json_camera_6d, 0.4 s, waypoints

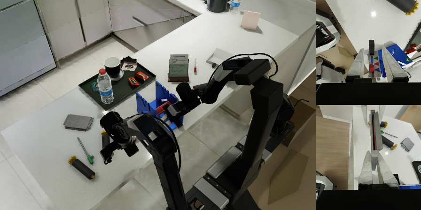R -6 97 1248, -82 58 -1, -57 -79 23, 11. L -120 163 1200, -1 29 96, -57 -79 23, 36. Camera 1148, 0 -66 -75
{"right": {"position": [-0.006, 0.097, 1.248], "rotation": [-0.123, -0.197, -0.973, -0.566, -0.791, 0.232], "gripper": 0.011}, "left": {"position": [-0.120, 0.163, 1.200], "rotation": [-0.824, 0.540, -0.169, -0.566, -0.791, 0.232], "gripper": 0.036}}

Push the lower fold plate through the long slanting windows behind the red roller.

{"right": {"position": [-0.006, 0.097, 1.248], "rotation": [-0.123, -0.197, -0.973, -0.566, -0.791, 0.232], "gripper": 0.000}, "left": {"position": [-0.119, 0.171, 1.220], "rotation": [-0.822, 0.542, -0.172, -0.569, -0.791, 0.224], "gripper": 0.036}}
